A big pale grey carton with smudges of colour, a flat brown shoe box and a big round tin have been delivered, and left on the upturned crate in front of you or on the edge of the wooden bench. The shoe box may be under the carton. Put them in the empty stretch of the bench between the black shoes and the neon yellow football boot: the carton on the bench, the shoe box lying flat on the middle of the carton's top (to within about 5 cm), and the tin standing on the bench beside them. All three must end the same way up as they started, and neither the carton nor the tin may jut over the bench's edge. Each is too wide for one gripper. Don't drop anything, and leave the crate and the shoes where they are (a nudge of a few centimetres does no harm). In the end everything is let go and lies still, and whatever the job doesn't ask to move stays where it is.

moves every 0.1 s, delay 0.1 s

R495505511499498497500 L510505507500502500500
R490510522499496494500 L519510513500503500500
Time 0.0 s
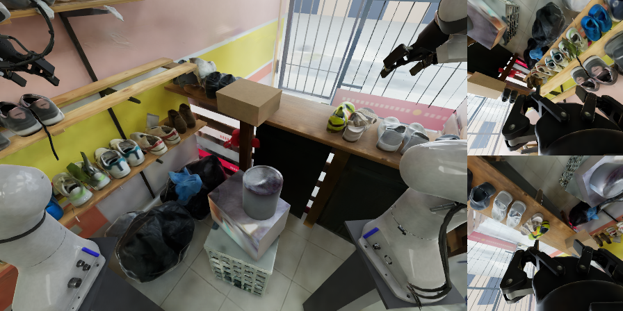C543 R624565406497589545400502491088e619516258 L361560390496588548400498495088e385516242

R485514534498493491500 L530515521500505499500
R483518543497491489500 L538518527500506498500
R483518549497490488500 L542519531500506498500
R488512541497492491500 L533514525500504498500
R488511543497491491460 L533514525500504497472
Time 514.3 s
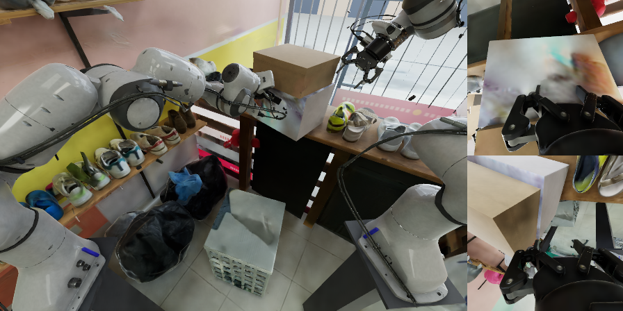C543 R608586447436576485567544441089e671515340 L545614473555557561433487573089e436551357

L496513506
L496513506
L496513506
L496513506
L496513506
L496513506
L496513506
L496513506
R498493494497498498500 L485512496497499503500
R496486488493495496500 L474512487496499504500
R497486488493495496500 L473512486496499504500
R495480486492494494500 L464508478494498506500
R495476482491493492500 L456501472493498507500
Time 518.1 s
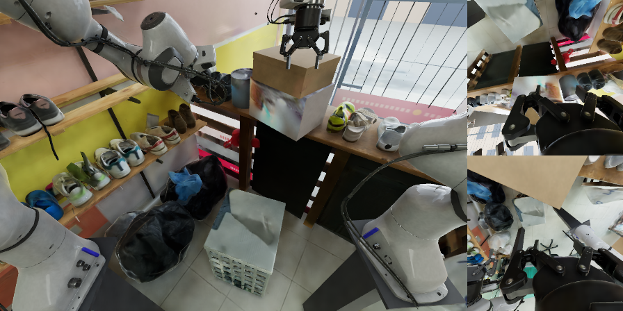C543 R556566422500595467588484455089e625496347 L482591434535581547431489571088e397495322

R480526512510501490500 L448494467494499507500
R480529512510502490500 L448494466494498506500
R480533515511503490500 L448495465494499506500
R478538517512503490500 L448495465494498506500
R477543517513502490500 L457499471495499505500
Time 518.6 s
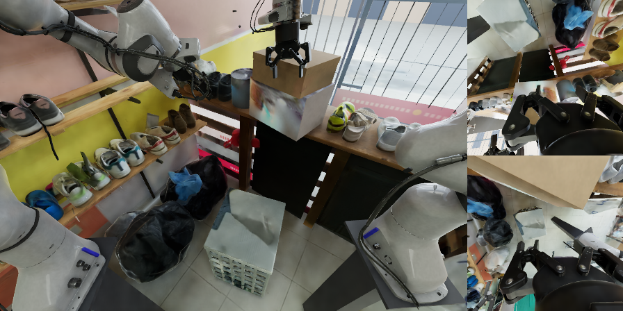C543 R548574426513597480585479452089e617497350 L471586428531584544431488571088e387491313

R478546518513503490500 L467502478496499504500
R480545518513503491500 L476507483496499504500
R483546520513503491500 L480510487496500504500
R485547521513503492500 L482511490497500504500
R487545521513504492500 L483510491497500504500
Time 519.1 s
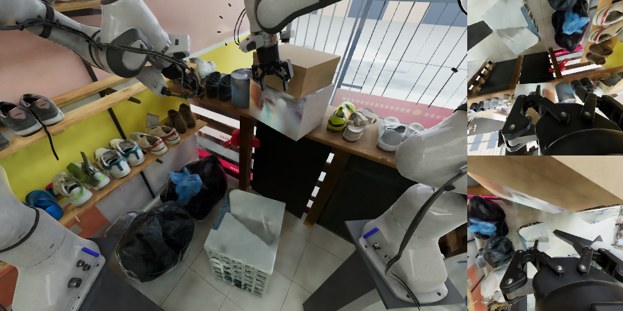C543 R539590434528596499580476445089e611502360 L464584423530585543431488571088e381490307

R490546522514504493500 L485507492498500503500
R492546524514504493500e479516517 L490503494
R494545524514504493500 L494500496
R498545524515504493500 L498499498
R500545525515504494500
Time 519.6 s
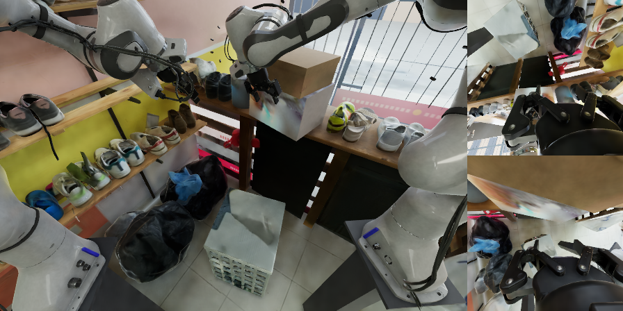C543 R535606442539591516575479437089e604509367 L460586420527587541431488571088e380490305

R502545526516504495500
R503534520511503497500 L501501502
R506534520510503497500 L501501502
R509534522511504498500 L501501502
R510537524513504498500 L501501502
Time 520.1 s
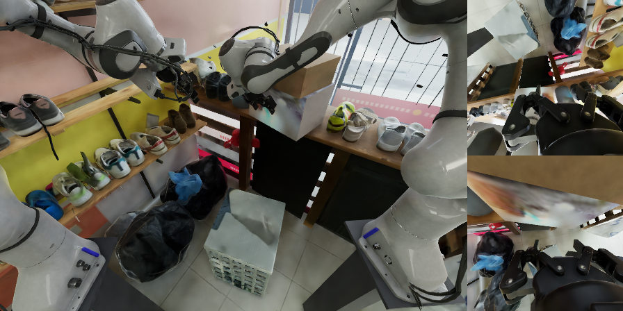C543 R535620450546584529571485431089e598515373 L459586420527587541431488571088e379490305

R509533520511503499500 L501501502
R510530517509502499500 L501501502
R510525515508502500500 L501501502
R511521514507502500500 L501501502
R511519511506501500500 L502501502
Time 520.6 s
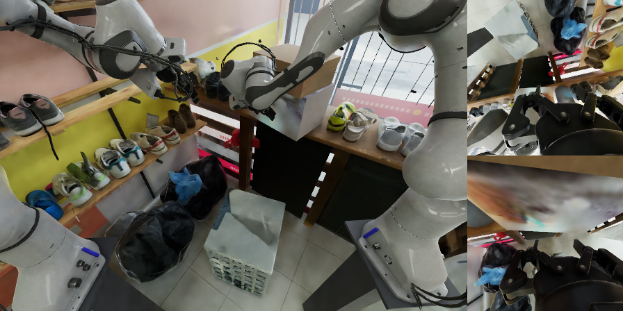C543 R538631457549578539568494427089e595521377 L459586420527587541431488571088e379490305

R510516509505501500500 L502501502
R509514507504501501500 L502500502
R509512506503500501500 L502499502
R509511505503500501500 L502499502
R509511504e497499498 L502499502
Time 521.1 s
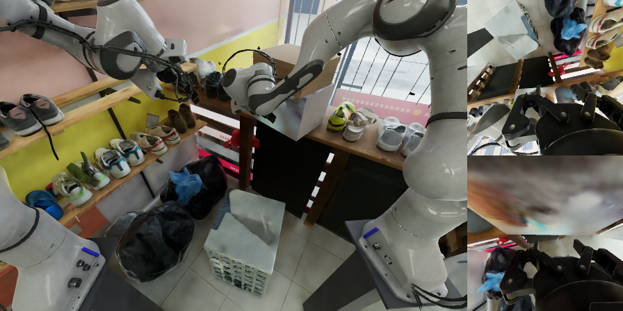C543 R539635460550575543567498426089e595523379 L459586420527587541431488571088e380490305

R509512503503500500500e496499498 L501499501
R508510502
R507506501
R507504500
R507503500
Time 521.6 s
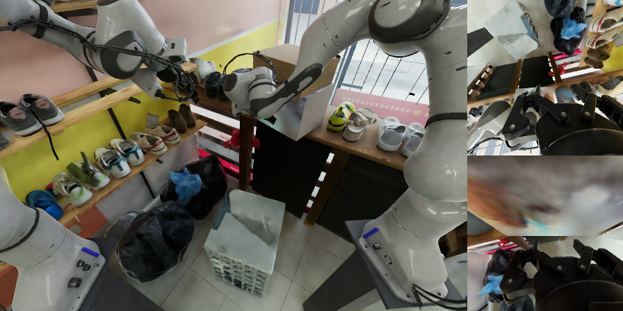C543 R540638461550574545567500425089e593524379 L460586421527587541431488571088e380490305

R507503500
R507503499
R507503499
R505501498
R503498499
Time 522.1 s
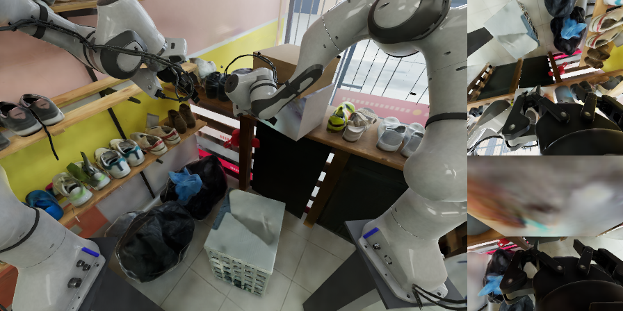C543 R541639462550574545567501425089e593524379 L460586421527587541431488571088e380490305

R502496499
R501496499
R501497499
hold
hold
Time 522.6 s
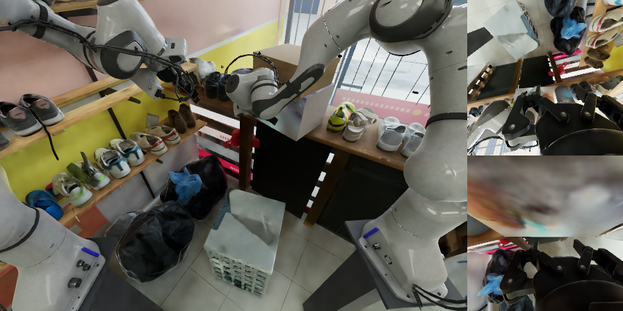C543 R542638461550574546567501426089e594523378 L460586421527587541431488571088e380490305

hold
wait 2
R509501509502501497500
R518501517505501494500
R527498524507501492500
R530496526507501491500
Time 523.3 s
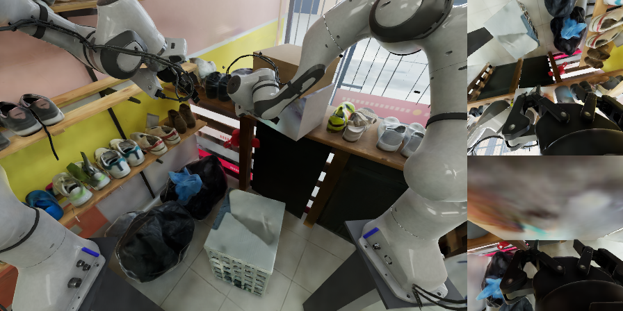C543 R545638464551572547567501426089e594523378 L460586421527587541431488571088e380490305

R530494523506501492500
R528492521505500493500
R536491525504497493500
R544491530504495494500
R552491536503493494500
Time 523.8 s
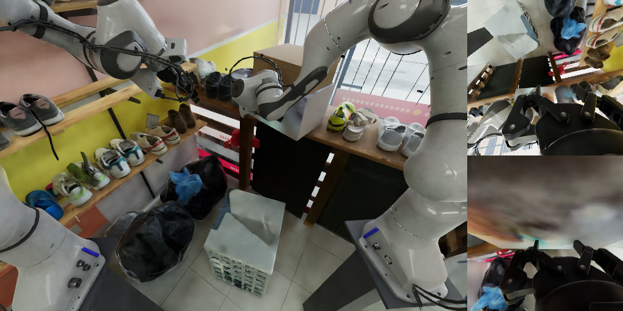C543 R550638467553568551568502426089e594523378 L460586421527587541431488571088e380490305

R557490540502492495500
R561491544502491495500
R562491545501490495500
R559491546501490494500
R557491545501491494500e521495501
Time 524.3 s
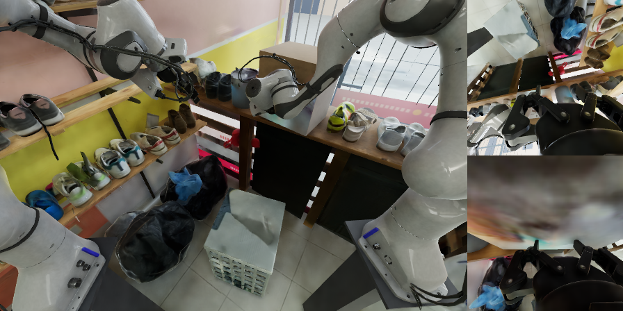C543 R559637474548567557575503433089e600519378 L460586421527587541431488571088e380490305

R551491543501492494500
R500500500500500500500
R500500500
R498499498
R498499498
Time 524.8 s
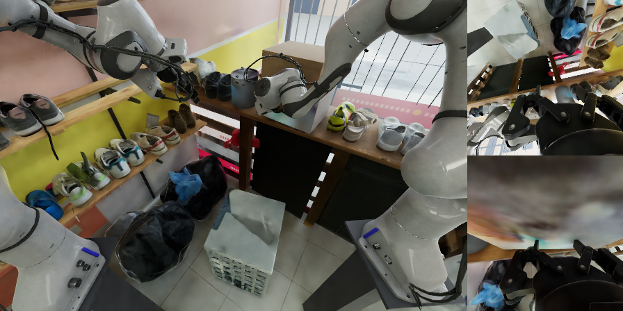C543 R564638477544567559578504437089e603518377 L460586421527587541431488571088e380490305

R498499498
R499499498
R499499499
hold
hold
R499501502
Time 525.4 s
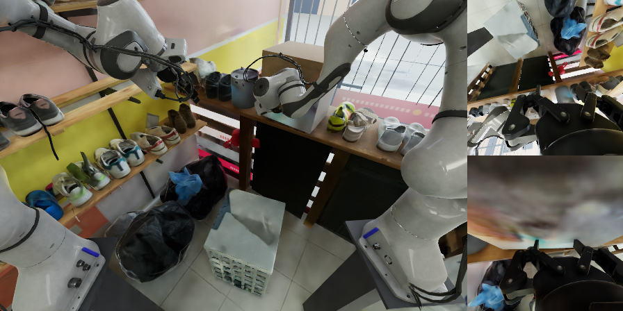C543 R564637476546567559577504436089e603518377 L460586421527587541431488571088e380490305

R499501502
R499502502
R499502502
R499502501
R499502501
R499502501
hold
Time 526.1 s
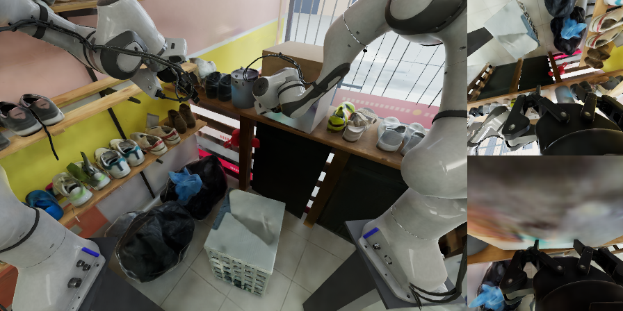C543 R564637477546567558576504435089e603518377 L460586421527587541431488571088e380490305

hold
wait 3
R511497506501498498500
R522495513502498496500
R529491519503498495500
R535487524504499495500
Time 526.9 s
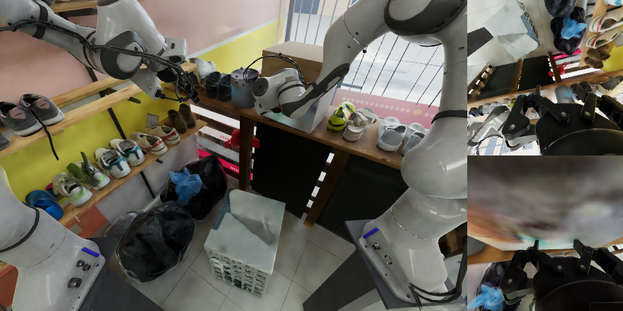C543 R564638477546567558576503436089e603519378 L460586421527587541431488571088e380490305

R541486530504497495500
R547486537504495495500
R553486543504493496500
R557486547503491496500
R500500500500500500500
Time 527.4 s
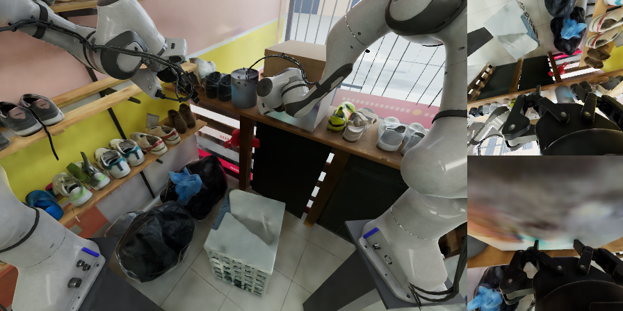C543 R568637480546565560578502438089e604519378 L460586421527587541431488571088e380490305

R500500500
R495500494
R495500495
R497501496
R499501498
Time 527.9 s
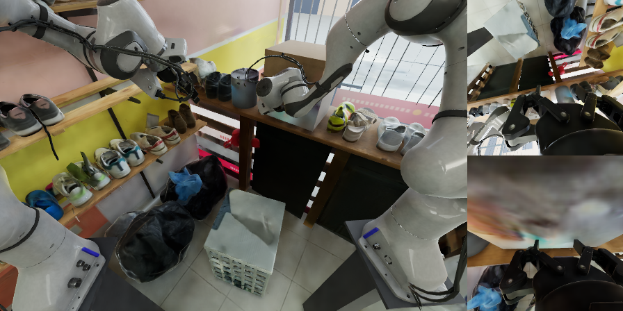C543 R567637480546565560579502438089e604519378 L460586421527587541431488571088e380490305

hold
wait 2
R494499488
R487497477
R482489466
R482481458
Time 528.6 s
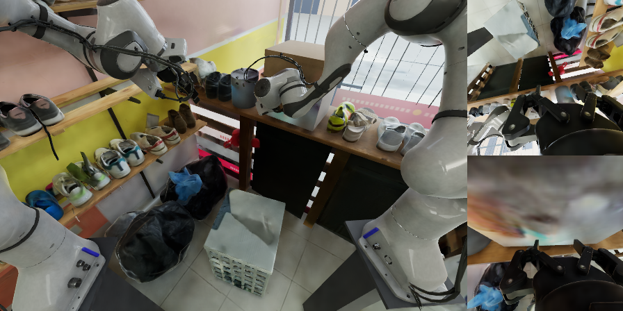C543 R564638478546566560578503438089e603518377 L460586421527587541431488571088e380490305

R485473455
R494474465
R496463459
R497455451
R497446445
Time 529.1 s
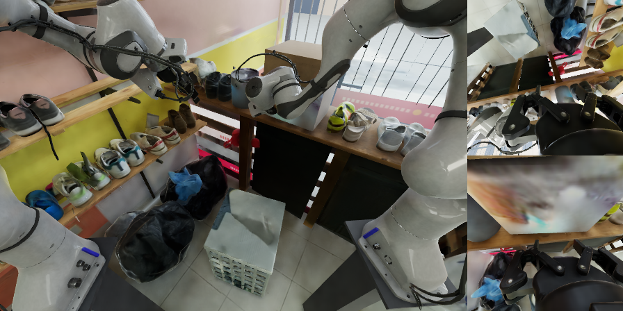C543 R556632465545567559578503437089e601512371 L460586421527587541431488571088e380490305

R499440444502498498500
R506453459502498497500
R512469474502498496500
R515485487501498497500
R514495493499498497500
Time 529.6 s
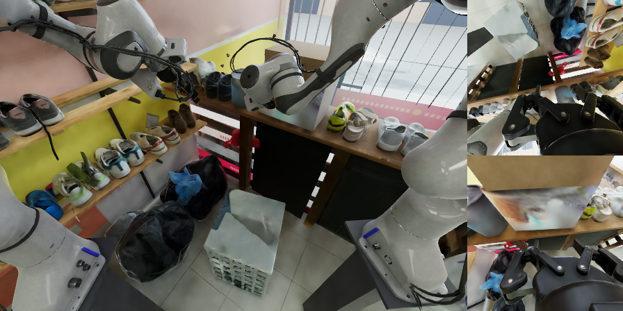C543 R551616451545566560578504437089e601502357 L460586421527587541431488571088e380490305

R511499496
R510498497
R508497498
R504496499
R500497499
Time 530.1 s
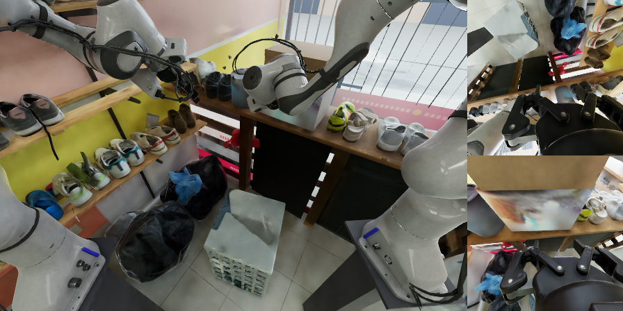C543 R555616450547565560578502438089e601501354 L460586421527587541431488571088e380490305

R499499499
hold
hold
R499502501
R499501501
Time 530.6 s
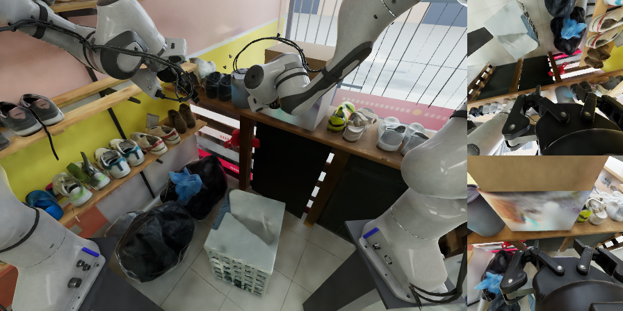C543 R555615449546565560579502439089e602500353 L460586421527587541431488571088e380490305

R499501501
hold
hold
hold
hold
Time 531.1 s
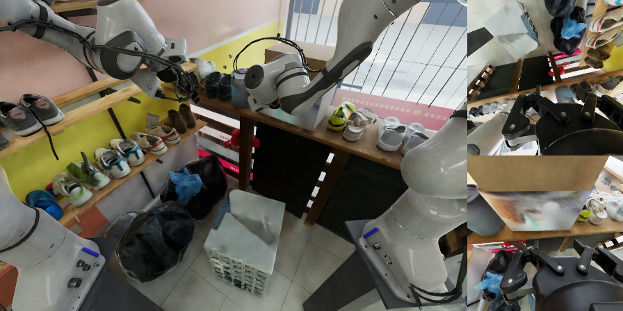C543 R555615449546565560579502439089e602500353 L460586421527587541431488571088e380490305

hold
hold
hold
hold
hold
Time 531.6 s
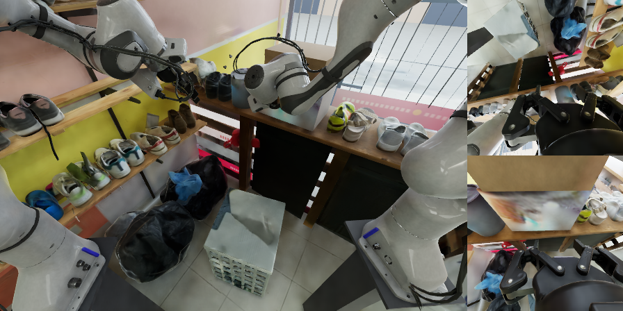C543 R555615449546565560579502439089e602500353 L460586421527587541431488571088e380490305

hold
hold
hold
hold
hold
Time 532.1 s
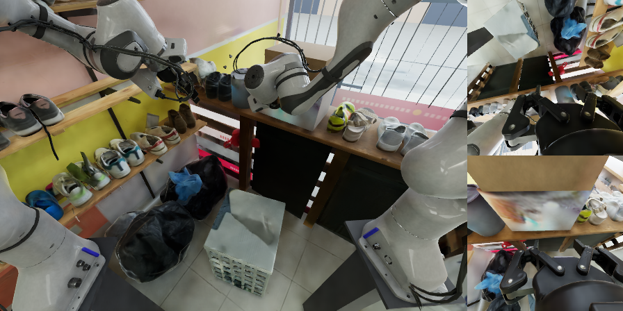C543 R555615449546565560579502439089e602500353 L460586421527587541431488571088e380490305

done
